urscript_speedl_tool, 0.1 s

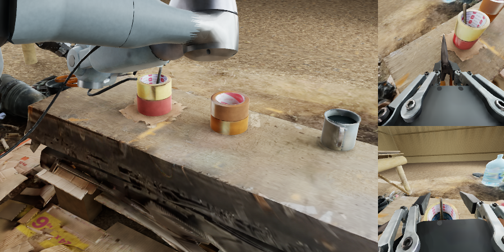R -85 395 1129, 45 27 85, 89 -1 -46, 74. L -267 471 1172, 68 70 20, 28 0 -96, 18. Camera 561, 0 48 88, 100 0 0

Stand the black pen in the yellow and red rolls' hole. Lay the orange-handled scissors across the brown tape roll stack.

speedl(in_tool([0.073, 0.065, -0.109, -0.04, -0.04, 0.05]), a=5) # right
rq_move(0) # right
speedl(in_tool([0.054, 0.006, -0.036, 0.00, 0.00, 0.00]), a=5) # left
rq_move(255) # left
